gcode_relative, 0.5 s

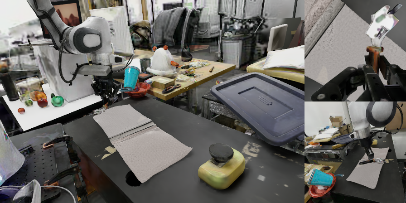R 403 141 120, -9 -5 -99, -65 76 2, 20. Camera 224 -651 477, 41 81 -43, 87 -49 -9

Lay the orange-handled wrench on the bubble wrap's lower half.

G91 G1 X39.7 Y-38.7 Z-29.1 A0.0 B0.0 C-18.6 S0.0
